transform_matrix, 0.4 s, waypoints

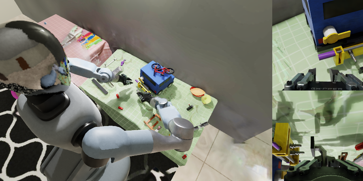R 491 38 64, 11 88 -46, -99 14 2, 11. L 537 145 73, 66 -20 -73, -41 -91 -11, 27. Camera -15 -393 1122, 41 36 -84, 67 -75 0
right matrix: -0.080 -0.991 0.111 0.491 -0.454 0.136 0.880 0.038 -0.887 0.019 -0.461 0.064; gripper: 0.011
left matrix: 0.637 -0.407 0.655 0.537 -0.371 -0.906 -0.202 0.145 0.676 -0.115 -0.728 0.073; gripper: 0.027

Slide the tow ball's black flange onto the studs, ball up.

right matrix: -0.081 -0.990 0.114 0.503 -0.451 0.138 0.882 0.039 -0.889 0.020 -0.458 0.062; gripper: 0.000
left matrix: 0.637 -0.407 0.655 0.537 -0.371 -0.906 -0.202 0.145 0.676 -0.114 -0.728 0.073
